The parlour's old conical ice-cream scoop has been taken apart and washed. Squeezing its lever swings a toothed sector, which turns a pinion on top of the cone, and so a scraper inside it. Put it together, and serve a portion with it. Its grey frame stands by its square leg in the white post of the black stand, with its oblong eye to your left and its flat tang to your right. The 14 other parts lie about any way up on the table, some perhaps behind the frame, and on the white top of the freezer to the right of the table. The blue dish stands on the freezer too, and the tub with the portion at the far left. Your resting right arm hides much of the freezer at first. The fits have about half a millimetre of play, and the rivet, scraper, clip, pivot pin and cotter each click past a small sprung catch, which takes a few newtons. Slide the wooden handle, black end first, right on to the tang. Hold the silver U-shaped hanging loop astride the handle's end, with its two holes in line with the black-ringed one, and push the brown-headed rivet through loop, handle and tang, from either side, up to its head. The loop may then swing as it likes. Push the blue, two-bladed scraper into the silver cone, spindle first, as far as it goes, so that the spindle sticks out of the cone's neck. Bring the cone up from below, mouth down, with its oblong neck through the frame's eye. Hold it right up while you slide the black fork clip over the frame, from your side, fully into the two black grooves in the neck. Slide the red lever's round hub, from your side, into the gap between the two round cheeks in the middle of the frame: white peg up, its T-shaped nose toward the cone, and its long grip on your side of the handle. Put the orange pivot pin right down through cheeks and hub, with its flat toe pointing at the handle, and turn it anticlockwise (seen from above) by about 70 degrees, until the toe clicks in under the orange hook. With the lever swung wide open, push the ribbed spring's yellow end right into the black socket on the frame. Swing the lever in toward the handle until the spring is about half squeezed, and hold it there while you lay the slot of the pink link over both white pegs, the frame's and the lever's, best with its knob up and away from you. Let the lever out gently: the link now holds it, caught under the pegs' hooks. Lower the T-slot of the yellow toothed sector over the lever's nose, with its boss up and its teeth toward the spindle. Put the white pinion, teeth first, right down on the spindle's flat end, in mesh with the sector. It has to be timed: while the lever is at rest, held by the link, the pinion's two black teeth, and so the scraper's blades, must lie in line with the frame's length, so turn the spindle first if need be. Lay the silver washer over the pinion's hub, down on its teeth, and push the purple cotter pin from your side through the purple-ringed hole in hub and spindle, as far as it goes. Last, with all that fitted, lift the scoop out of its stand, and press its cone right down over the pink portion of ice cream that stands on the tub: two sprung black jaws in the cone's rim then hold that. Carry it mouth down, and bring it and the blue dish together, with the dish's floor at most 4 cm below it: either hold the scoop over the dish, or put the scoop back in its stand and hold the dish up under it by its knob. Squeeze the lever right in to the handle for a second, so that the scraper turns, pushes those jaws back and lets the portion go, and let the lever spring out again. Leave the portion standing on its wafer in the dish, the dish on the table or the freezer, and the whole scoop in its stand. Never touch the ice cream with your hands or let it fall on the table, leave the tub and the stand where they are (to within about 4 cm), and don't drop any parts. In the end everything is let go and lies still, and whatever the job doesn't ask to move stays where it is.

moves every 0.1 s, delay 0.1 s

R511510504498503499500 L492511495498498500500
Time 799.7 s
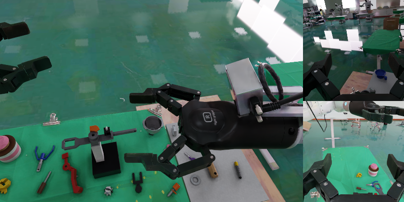C550 R491559288400506500499495600096e605564240 L457549323578501562562511422097e386560209

R522520507497506498500 L485522489496496500500
R528527510495509496500 L480528487495495500500
R518517507496506497500 L486516492497497500500
R519517506497505498500 L486516492498497500500
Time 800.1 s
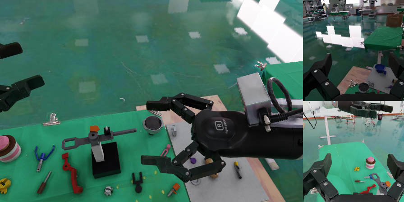C550 R498566290401509507507500600096e609563234 L452557319575505565565507424097e384562202

R523520508497507498500 L484520489497496500500
R528527509495508496500e517487478 L481529487495494500500
R519517506497505497500e513487486 L487516492497496500500
R519518506496506497500 L487517492497497500500
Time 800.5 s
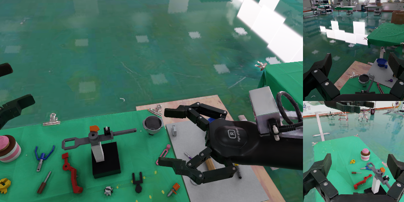C550 R506574293402513515516503599096e613561228 L446566315572508569569503428097e383563193

R523522507496507497500 L483520489497496500500
R528527508495508496500 L480528486495495500500
R519517506497506498500 L487516492497496500500
R519517505497506498500 L488515492497496500500
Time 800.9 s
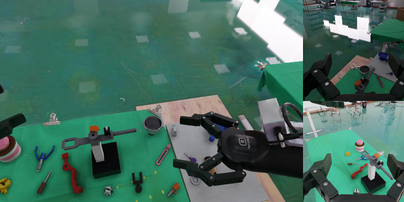C550 R515582296404517523525508597096e617557222 L440575310568512573573500432097e382563185

R524521507496507497500 L484520489496495500500
R528526508495508496500 L480528486495495501500
R518516505497506498500 L487516491497497501500
R519517505497506498500 L488516491497496500500
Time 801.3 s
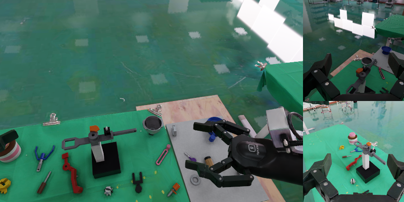C550 R523589298407522531534511593096e619555217 L434583306563517576577497436097e382563177

R524521507497507497500 L483521489496495500500
R529526508496508496500 L481528486495495500500
R518516505497505498500 L487516492497496500500
R518517505497506498500 L487517492497496500500
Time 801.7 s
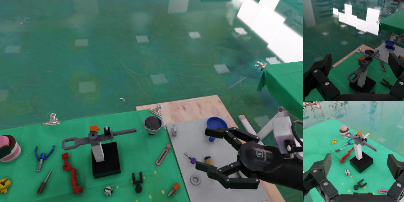C550 R532597301411527538543514589096e620554213 L428592301559521578581494441097e382562171

R523521506496508497500 L484520488496495500500
R528526506495509496500 L480527486495494500500
R518516504497505498500 L487517491497496500500
R519516504497505498500 L487516491497496500500
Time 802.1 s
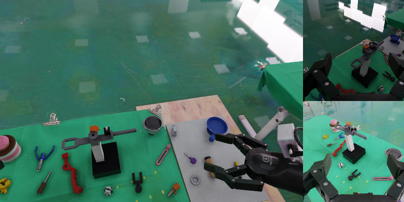C550 R541605303417532545552517584096e621553209 L422600296554525580584491447097e383562165

R523520505497507497500 L484521488496495500500
R528526506496509497500 L482527485495494500500
R518517503497506498500 L487517491497496500500
R518517504497506498500 L487517491497496500500
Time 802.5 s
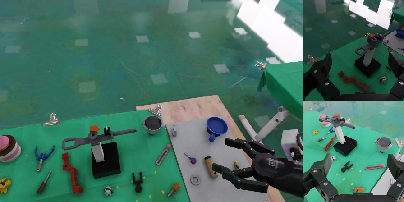C550 R550613305422537551560518578096e621553207 L417609292548530582587488453097e384561160

R523520505497507497500 L484521488496495501500
R529525506496509497500 L481528485495494500500
R519517503497506498500 L487517491497496500500
R519517503497506498500 L488517490497496500500
